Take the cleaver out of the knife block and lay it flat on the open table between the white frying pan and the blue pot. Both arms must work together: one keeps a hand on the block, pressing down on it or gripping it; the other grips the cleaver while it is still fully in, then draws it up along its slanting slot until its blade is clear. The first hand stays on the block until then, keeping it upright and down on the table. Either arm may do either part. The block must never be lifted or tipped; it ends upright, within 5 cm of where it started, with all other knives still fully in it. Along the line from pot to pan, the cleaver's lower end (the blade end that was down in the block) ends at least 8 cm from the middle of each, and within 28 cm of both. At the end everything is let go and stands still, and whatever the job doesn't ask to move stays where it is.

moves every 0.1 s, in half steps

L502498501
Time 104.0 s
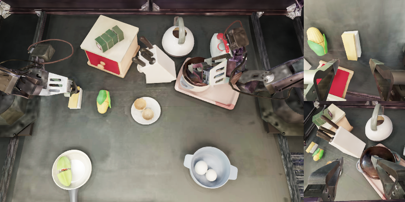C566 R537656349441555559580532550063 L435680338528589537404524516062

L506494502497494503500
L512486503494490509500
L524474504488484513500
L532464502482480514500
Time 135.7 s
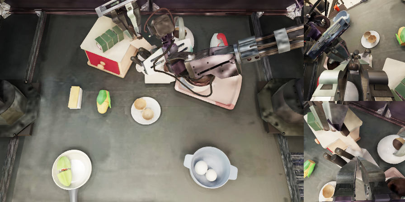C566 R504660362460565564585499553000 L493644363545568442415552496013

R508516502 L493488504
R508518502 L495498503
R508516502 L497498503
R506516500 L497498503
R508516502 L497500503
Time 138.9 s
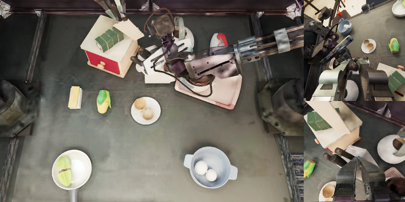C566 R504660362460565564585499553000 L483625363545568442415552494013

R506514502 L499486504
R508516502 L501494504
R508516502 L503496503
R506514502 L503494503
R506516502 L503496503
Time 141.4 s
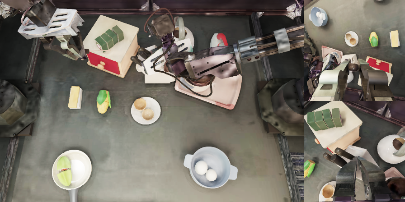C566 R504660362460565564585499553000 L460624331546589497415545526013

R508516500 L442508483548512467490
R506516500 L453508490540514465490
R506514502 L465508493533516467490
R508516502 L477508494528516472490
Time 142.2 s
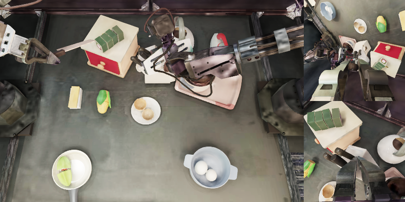C566 R504660362460565564585499553000 L449621328573567512436561548013

R508516502 L506516500507502506490
R508516502 L506518500507502506490
R506516500 L508518500507502506490
R508516502 L506514500505502505490
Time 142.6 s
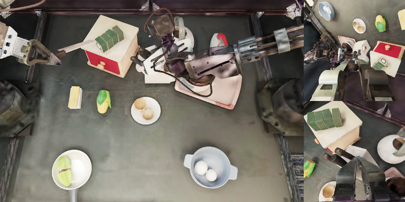C566 R504660362460565564585499553000 L449622328572568513436559549013

R508516502 L504510499
R508516502 L502506501
R508516502
R506516500
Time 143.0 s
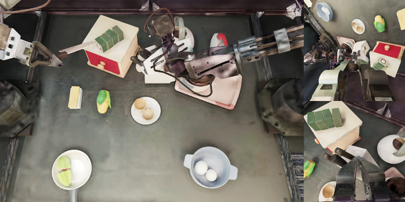C566 R504660362460565564585499553000 L450623328572568514435558550013

R506514500
R508516502
R508516502
R506514500
R506514502
R508516502 L506502500
R508516502 L524512494508502502490
R508516502 L547528487515506504490
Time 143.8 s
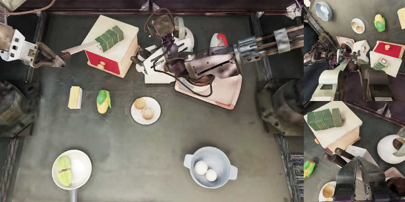C566 R504660362460565564585499553000 L452625328571569515435556552013

R506514500 L568546470525512507490
R506514502 L585560450533520507490
R508516502 L593574427540530504490
R506516500 L591588404543540503490
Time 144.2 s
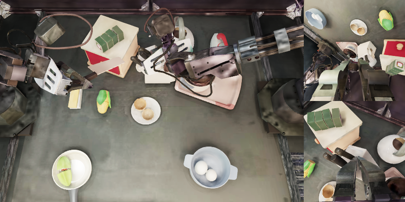C566 R504660362460565564585499553000 L467637319570569520440540569013

R506514502 L581602381543550503490
R506514502 L563612361540558504490
R508516502 L541624352538564506490
R508516502 L514628351533564507490
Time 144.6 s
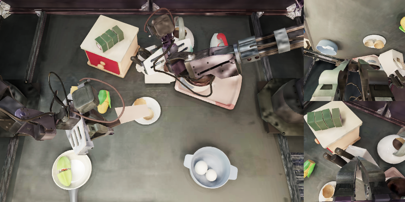C566 R504660362460565564585499553000 L478660295572568512467517593013

R506514502 L490624363527560509490
R508516502 L475610384522554510490
R508516502 L469586411514542508490
R506516500 L475552444509528504490
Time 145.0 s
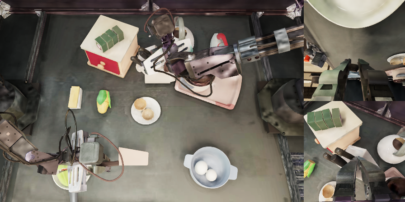C566 R504660362460565564585499553000 L474680277568573500497503600013

R506514502 L488516474502514499490
R506514502 L496496491
R508516502 L499488496
R506516500 L499488498
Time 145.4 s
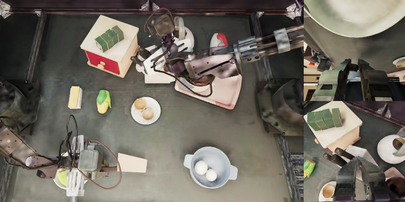C566 R504660362460565564585499553000 L473683275568573498501502600013

R506514502 L499488498
R508516502 L499488498
R508516502 L499488498
R506514500 L499488498
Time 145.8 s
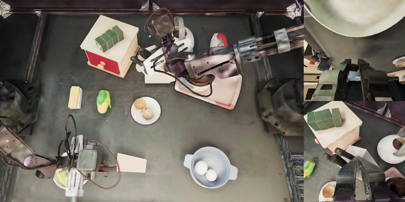C566 R504660362460565564585499553000 L473682275569573498501502600013

R508516502 L501492498
R506514500 L502496501
R508516502
R506516502
R506518500
R506514502
R508516500
R502506501 L500508500
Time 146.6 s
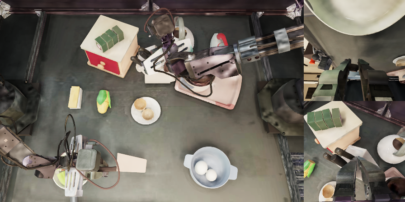C566 R504660362460565564585499553000 L473681274569572497501503600013

R498496501 L500518500
R495494503 L500524500
R493490504 L498532501
R491484502 L498534501
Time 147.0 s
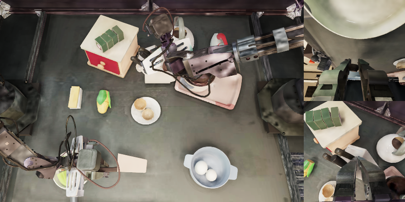C566 R504660362462567564585498552000 L473683274570572497500504600013

R491480502 L498536501
R492472500 L498532501
R491466502 L498528501
R492462500 L497528503
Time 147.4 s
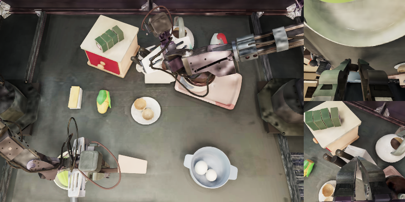C566 R504659362464568564585496552000 L473687274570572497500504600013

R496462499 L497526503
R497458497502500507500 L497522503
R499458498502500507500 L497520503
R497460495500498506500 L498520501
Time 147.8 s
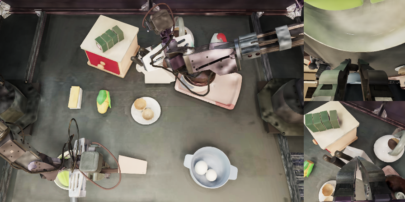C566 R505657362465568564586496551000 L473689274570572497500504600013

R497462495500498506500 L497518503
R498464493500498506500 L497518503
R496464493 L497518503
R498468493 L497518503
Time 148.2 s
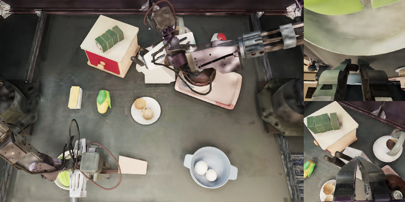C566 R506655362464568564586497551000 L473690274570572497501504600013

R500470492 L497516503
R499470489 L497514503
R501472490 L498514501
R501474488 L497514503
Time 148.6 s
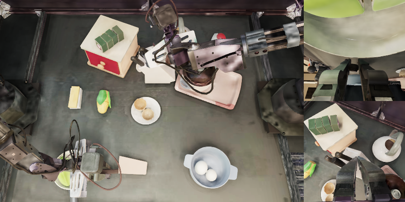C566 R506653362464567564586498551000 L473691274570572497501504600013

R503476488 L497514505
R504478486 L497514505
R505478487 L497516505
R505480487 L497516505
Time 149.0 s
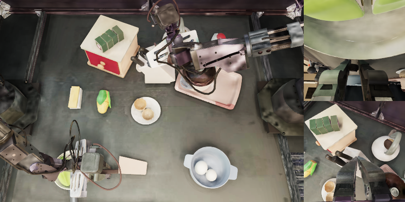C566 R507652362464567564586498551000 L473692274570572497501504600013

R501482490 L497514505
R501484490 L499510504
R498484491 L498510506
R498484491 L497512503
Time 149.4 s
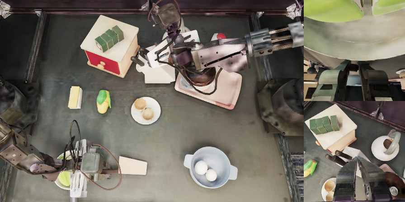C566 R507651361464567564586498551000 L473692274570572497501504600013

R498484491 L497512503
R498488493 L499508504
R499492498 L499504504
R498496499
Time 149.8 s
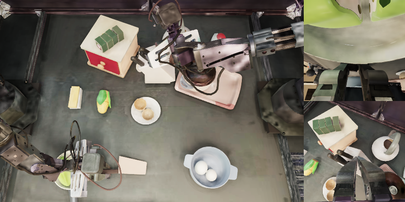C566 R507650360462567564585498552000 L473693275569572497501503600013

hold
hold
L498502499501500502523
L500500500500500500523
L502498499500500500517
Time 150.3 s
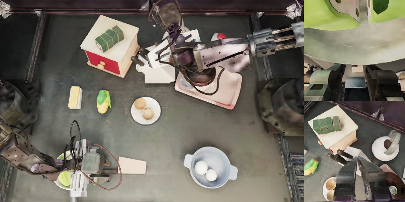C566 R507650360462567564585498552000 L472693275569573498501503600033

hold
hold
L503498497
hold
L499488498
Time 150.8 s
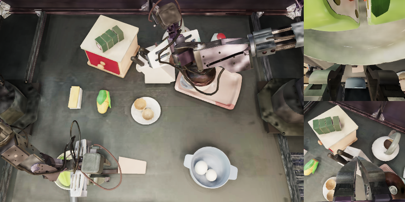C566 R507650360462567564585498552000 L472694275568573498501502600034

L496474499
L497462497
L499466496
L498466493
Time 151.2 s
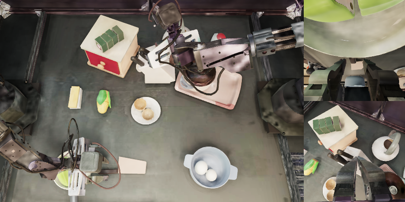C566 R507650360462567564585498552000 L471690276568574499500501600034

L498462493
L498456493
L498454493
L498460493
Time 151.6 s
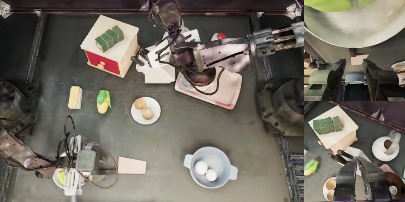C566 R507649360462567564585498552000 L470685276568574499501501600034

L500472492
L502482492
L502486492
L504488493
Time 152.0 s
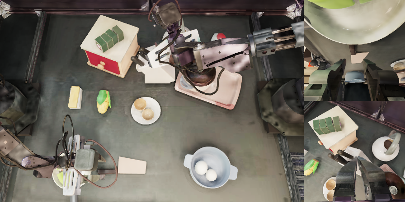C566 R507649360462567564585498552000 L470684276568574499500502600034

L504486493
L502490494
L501492496
hold
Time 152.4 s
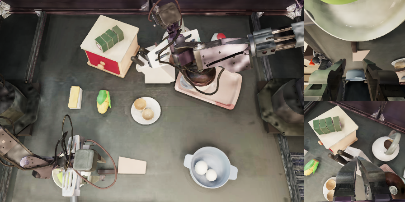C566 R507649360462567564585498552000 L471682275568573498501502600034

hold
hold
hold
hold
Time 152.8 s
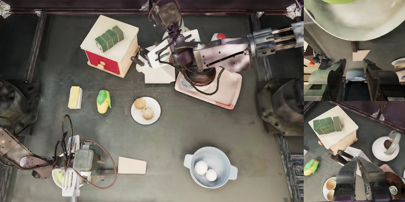C566 R507649360462567564585498552000 L471682275569573498501503600034

hold
hold
hold
hold
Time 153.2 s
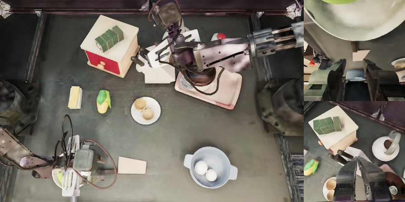C566 R507649360462567564585498552000 L471682275568573498501503600034

hold
hold
hold
hold
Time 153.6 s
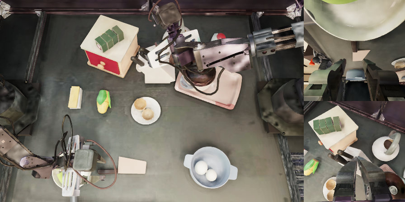C566 R507649360462567564585498552000 L471682275568573498501503600034

done
